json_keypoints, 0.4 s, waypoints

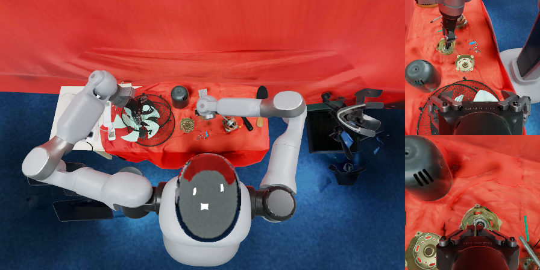R 494 32 29, 29 7 -96, 23 -97 0, 4. L 389 271 208, -4 -47 -88, -100 9 0, 100. Camera -33 10 1287, 30 1 -95, 5 -100 0
{"right": {"points": [459.2, 24.1, 143.6, 491.0, 44.2, 29.0, 496.5, 20.7, 28.9]}, "left": {"points": [393.6, 327.8, 313.8, 329.1, 276.4, 208.1, 448.2, 265.5, 208.4]}}

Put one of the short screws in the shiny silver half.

{"right": {"points": [460.4, 24.7, 141.8, 490.2, 52.2, 27.1, 499.0, 14.0, 27.0]}, "left": {"points": [393.3, 327.9, 313.8, 329.3, 276.2, 208.0, 448.3, 265.6, 208.6]}}
